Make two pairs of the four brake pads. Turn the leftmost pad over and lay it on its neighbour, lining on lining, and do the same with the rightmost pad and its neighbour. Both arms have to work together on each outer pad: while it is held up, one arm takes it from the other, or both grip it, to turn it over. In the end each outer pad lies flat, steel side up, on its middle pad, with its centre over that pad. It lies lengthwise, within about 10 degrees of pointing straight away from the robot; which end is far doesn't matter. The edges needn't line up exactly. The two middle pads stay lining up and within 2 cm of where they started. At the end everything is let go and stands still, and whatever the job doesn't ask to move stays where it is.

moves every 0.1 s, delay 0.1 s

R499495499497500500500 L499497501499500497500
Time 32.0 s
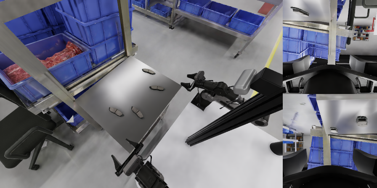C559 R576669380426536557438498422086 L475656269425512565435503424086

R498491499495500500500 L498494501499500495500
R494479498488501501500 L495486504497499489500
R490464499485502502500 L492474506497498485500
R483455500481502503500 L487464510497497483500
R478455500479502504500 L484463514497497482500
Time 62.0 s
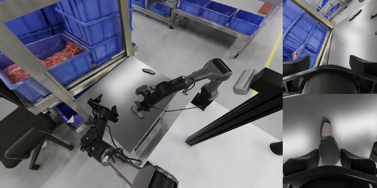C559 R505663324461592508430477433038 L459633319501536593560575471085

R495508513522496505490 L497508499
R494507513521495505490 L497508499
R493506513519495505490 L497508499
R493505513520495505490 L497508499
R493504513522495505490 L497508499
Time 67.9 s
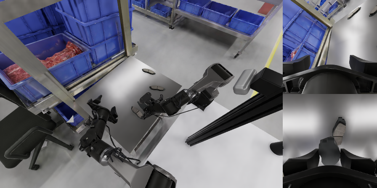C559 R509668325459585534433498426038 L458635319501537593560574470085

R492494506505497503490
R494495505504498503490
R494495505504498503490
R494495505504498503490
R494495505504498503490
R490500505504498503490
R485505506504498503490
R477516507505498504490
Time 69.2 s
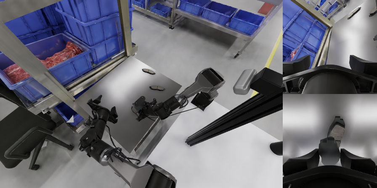C559 R500679326457582537435500424038 L458635319501537593560574470085

R486505506503498504490
R488500506503498504490
R490499506503498504490
R492499506503498503490
R494500506503498503490
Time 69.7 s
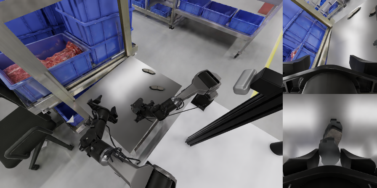C559 R497684326455582537435499424038 L458635319501537593560574470085

R495499506504499503490
R496500506504499502490
R497501506504499502490
R497499505503498502536
R497497505503498502536
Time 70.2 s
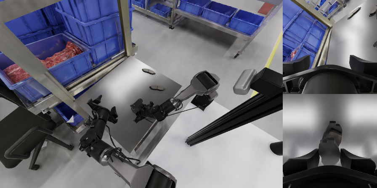C559 R497686327455581537435499424038 L458635319501537593560574470085

R497495505503498502530
R499496506503498501510
R499496505503499501500
R499496506503499501500
R499496506503499501500
R500496506503499501500
R500496506503499501500
R499496506503499501500
R500496506503499501500
R500496506503499501500
R500496506503499501500
R500496506503499501500
R500496506503499501500
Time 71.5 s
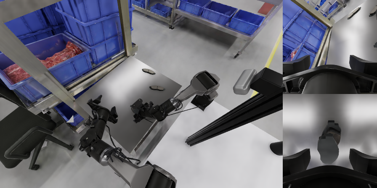C559 R496686327454581537436498423073 L458635319501537593560574470085

R500498505
R500499504
R500500503
hold
hold
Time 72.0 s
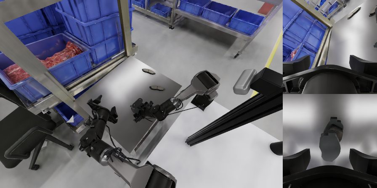C559 R496685328453579538436499423073 L458635319501537593560574470085

R502493499
R504486496500501499500
R507475503499501496500
R509466509498502492500
R508473509499501493500
R504484521499501491500 L500498506
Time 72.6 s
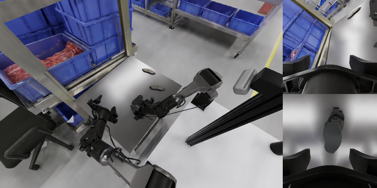C559 R497677329455581538436500423073 L458635319501537593560574470085

R501495531499500490500 L501497512501502500500
R498498540499499489500 L501495517501503501500
R499498530499499492500 L500494514501503501500
R499498529498498493500 L502491523502504501500
R499499530497498493500 L504490532503506502500
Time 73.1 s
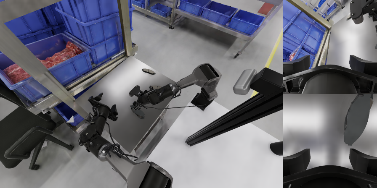C559 R497674342466586538436508424073 L458636323504538593558574467085

R498500537497497492500 L505488540503507502500
R498499527497498494500 L504489530503505501500
R499500527497497495500 L507488531503505501500
R500500528496497495500 L510488535504506501500
R501501535495496494500 L513487542504507502500
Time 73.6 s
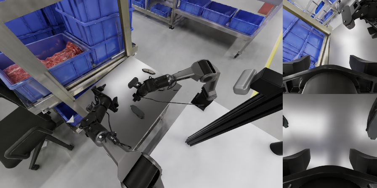C559 R497674357473590535438512422073 L460636336512537592554576463085

R500500526496497496500 L510487532504505502500
R500499526495497496500 L511487529504504502500
R501499528495496497500 L513486528504504501500
R502499535494496496500 L515485531505505501500
R501500525495497498500 L512485523504504501500
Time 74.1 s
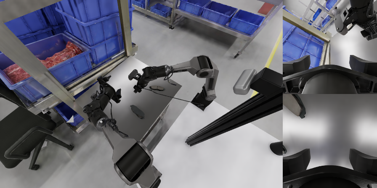C559 R499673372478593531442514420073 L464636350520536591549577459085

R501499525494496499500 L510485517504502501500
R502499526494495499500 L509484513504501502500
R503498533493494499500 L510484514504502502500
R501498524494496500500 L508483510504501502500
R502498523494496501500 L505483506504500501500
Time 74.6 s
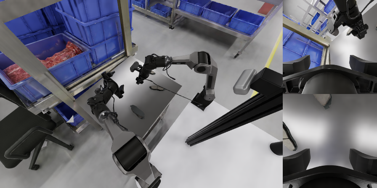C559 R502672387481595526447512416073 L468637357524535591547577458085

R503499525494496502500 L503482502504499501500
R505498532494495502500 L502482501504499501500
R501497523495496503500 L502482501504500501500
R501496522495495504500 L502482500504500502500
R503496524495495504500 L502482500504500502500
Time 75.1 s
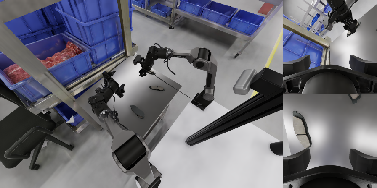C559 R506671400481596522451510414073 L468637358525535591548577458085

R505494531495494505500 L503482500504500502500
R502495522495496505500 L503482500504500502500
R502496521496496505500 L503482500504500502500
R502497519496495506500 L503482500504500502500
R502496520496495506500 L502482500504500502500
